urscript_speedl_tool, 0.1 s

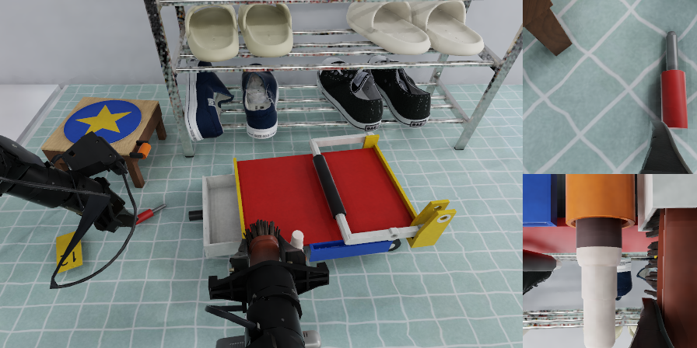R -1 409 247, -11 42 90, -99 1 -13, 42. L -254 481 368, 33 88 33, 68 1 -73, 40. Camera 538, -1 72 69, 100 1 0

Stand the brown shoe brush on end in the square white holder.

speedl(in_tool([0.018, 0.001, 0.011, 0.00, 0.00, 0.00]), a=5) # right
rq_move(255) # right
speedl(in_tool([0.000, 0.000, 0.000, 0.00, 0.00, 0.00]), a=5) # left
rq_move(152) # left
